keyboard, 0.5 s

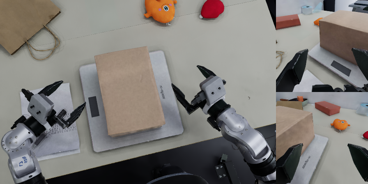R 129 697 212, -57 27 78, 81 2 59, 81. L -173 700 168, 64 25 73, 75 -2 -66, 81. Camera 822, 0 97 24, 100 0 0

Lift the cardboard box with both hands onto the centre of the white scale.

R> s1
